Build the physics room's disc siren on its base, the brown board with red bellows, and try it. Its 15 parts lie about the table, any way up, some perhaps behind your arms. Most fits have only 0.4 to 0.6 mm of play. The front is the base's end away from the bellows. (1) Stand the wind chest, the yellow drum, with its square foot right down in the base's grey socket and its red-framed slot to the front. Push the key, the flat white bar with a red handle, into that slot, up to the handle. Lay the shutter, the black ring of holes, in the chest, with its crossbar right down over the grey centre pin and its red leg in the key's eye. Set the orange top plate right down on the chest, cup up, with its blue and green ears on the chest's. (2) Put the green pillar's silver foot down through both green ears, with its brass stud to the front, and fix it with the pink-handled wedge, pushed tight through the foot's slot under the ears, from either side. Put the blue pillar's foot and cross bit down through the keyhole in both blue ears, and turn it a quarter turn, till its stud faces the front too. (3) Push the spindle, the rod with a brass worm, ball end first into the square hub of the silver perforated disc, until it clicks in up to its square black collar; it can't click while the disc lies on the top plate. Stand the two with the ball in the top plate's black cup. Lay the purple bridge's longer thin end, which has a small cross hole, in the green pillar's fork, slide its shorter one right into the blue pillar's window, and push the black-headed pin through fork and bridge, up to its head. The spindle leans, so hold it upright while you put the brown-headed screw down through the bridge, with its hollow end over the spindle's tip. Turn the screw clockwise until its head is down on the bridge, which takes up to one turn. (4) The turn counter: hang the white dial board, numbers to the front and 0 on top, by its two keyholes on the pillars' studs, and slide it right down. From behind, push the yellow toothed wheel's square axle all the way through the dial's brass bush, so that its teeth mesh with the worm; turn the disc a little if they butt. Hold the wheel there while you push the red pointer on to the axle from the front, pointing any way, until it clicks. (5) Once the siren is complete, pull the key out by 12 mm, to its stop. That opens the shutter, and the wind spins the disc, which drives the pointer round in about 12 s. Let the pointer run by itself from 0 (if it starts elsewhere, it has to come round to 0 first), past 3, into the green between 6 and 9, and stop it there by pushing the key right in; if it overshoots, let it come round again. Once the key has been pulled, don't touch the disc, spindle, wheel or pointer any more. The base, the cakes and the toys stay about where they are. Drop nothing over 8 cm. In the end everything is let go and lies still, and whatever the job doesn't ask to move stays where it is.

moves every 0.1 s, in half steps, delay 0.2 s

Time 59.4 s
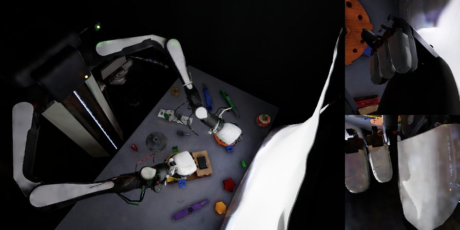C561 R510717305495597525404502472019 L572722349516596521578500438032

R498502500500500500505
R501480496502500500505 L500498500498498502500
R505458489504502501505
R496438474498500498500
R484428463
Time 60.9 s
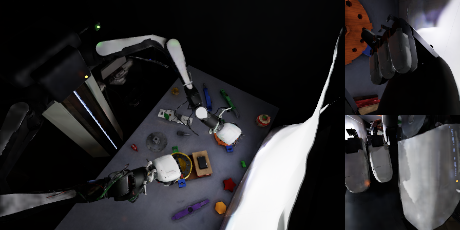C561 R490693291495599516404500471019 L572722349516597521578500438032

R465468475
R478476481498502498500
R483480484
R485482486
R484482488498502498500
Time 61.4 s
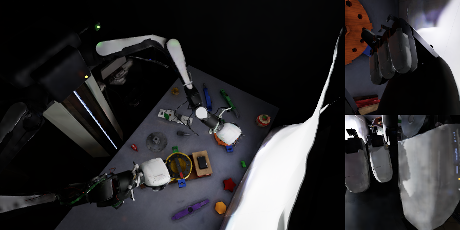C561 R484688287496599514404500471019 L572722349516597521578500438032

R487486487
R488486489
R490486491
R490486490
R492488492498502498500
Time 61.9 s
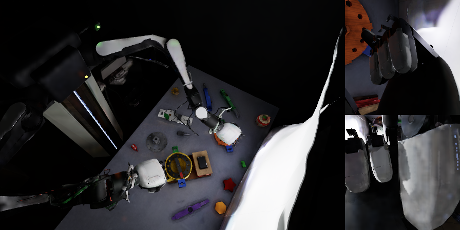C561 R481686285496599514404500472019 L572722349516597521578500438032

R495490493
R499492496
R498494498
R498496498
R498494498
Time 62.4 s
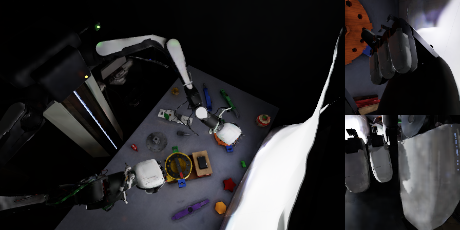C561 R480685284496599513404500472019 L572722349516597521578500438032

R501494496
R501496496
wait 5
L505518505
L510534510
L511540517
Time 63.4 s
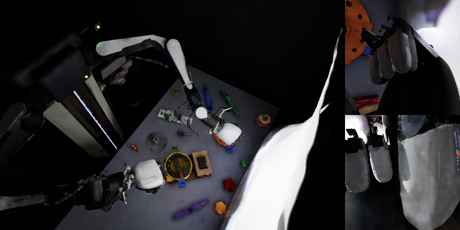C561 R480685284497599513404501473019 L572723349515597519579500438032

L506538512
L502530502
L500524500
L500516500
L498508500
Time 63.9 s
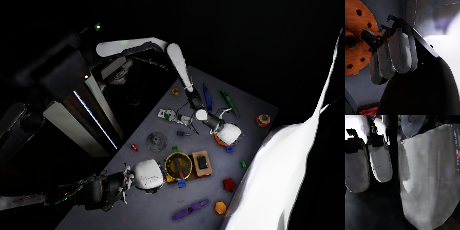C561 R480685284497599513404501473019 L574730351515597520579500439032

L498506500502502500466
L498504502502502500466
L498504502502500500479
L498504502502500500479
L498504500500500500479
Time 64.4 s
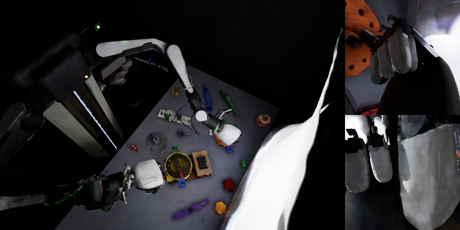C561 R480685284497599513404501473019 L574730351516597520579500438025

L498490500
L498478502
L502460502
L504450501
L511458505
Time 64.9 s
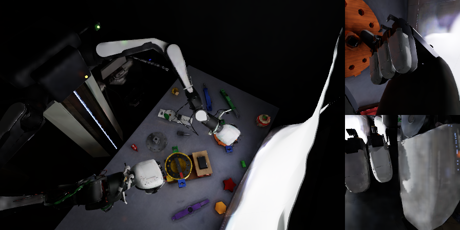C561 R480685284497599513404501473019 L573729351514597521578502437025

L512476509
L510488509
L507490504
L505492503
L506492501
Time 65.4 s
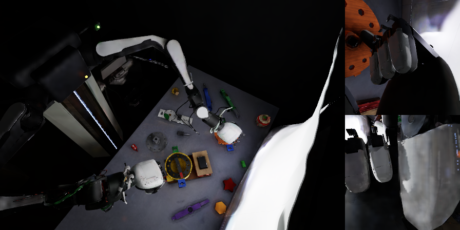C561 R480685284497599513404501473019 L574725351515597520579501438025

L506492501
L504494501
L502496502
hold
hold
hold
